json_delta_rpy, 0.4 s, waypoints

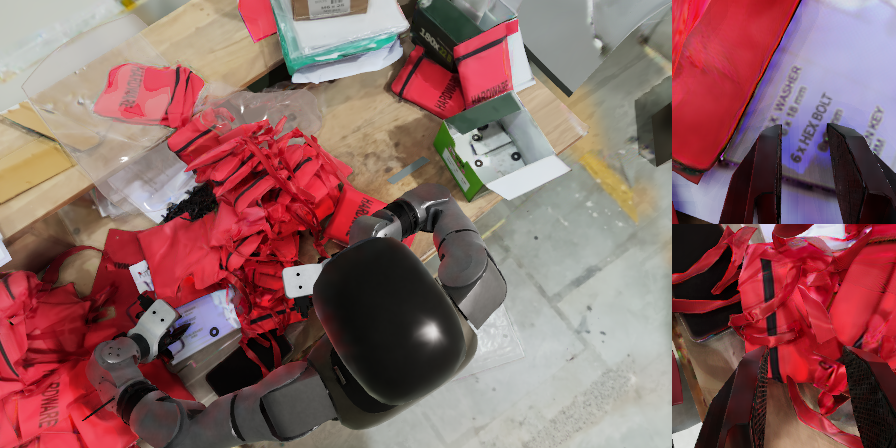R 149 79 109, 24 67 -70, 94 -33 0, 34. L 233 300 15, 19 -51 -84, -94 -34 -1, 20. Camera 24 53 876, 25 -13 -96, -52 -86 -2

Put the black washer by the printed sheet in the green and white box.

{"right": {"position": {"x": 0.0, "y": -0.1, "z": -0.2}}, "left": {"position": {"x": -6.0, "y": -10.4, "z": -5.1}, "rotation": {"roll": 0.2, "pitch": 0.6, "yaw": 1.8}, "grip": 0.24}}
